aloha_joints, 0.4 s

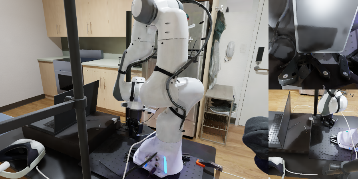R joints 130 7 19 -168 34 164 -123, 239 -137 18, -2 23 -97, -84 52 14, 65. Camera -149 623 574, 43 -85 -30, -89 -45 0
[2.274, 0.119, 0.327, -2.927, 0.601, 2.856, -2.155, 0.74]

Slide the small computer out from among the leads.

[2.217, 0.085, 0.262, -2.946, 0.543, 2.820, -2.238, 0.73]
